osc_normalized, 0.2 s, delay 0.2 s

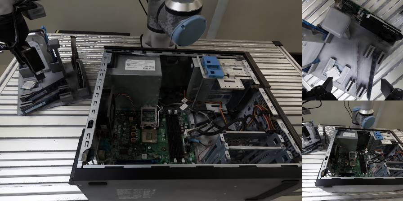R 302 -395 105, 0 0 -100, 69 73 0, 87. Camera 719 -109 469, -64 9 -76, 6 100 7

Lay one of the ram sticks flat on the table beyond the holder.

[-0.001, 0.002, 0.005, 0.000, 0.000, 0.000, -0.99]
